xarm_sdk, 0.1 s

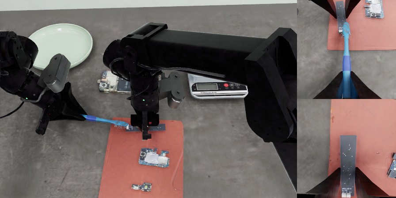R 331 2 15, -2 1 -100, -100 5 2, 19. L 341 145 54, -10 -69 -72, -99 15 -1, 10. Camera -75 21 612, 63 -5 -78, -7 -100 0
right.set_servo_cartesian([330.7, 1.7, 15.0, 178.6, 0.3, -92.8])
right.set_gripper_position(184)
left.set_servo_cartesian([340.7, 144.9, 53.6, -179.2, -44.1, -99.5])
left.set_gripper_position(92)

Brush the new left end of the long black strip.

right.set_servo_cartesian([331.5, -2.1, 14.2, 178.9, -0.8, -93.4])
right.set_gripper_position(142)
left.set_servo_cartesian([347.0, 135.0, 54.4, -179.1, -44.4, -99.5])
left.set_gripper_position(0)
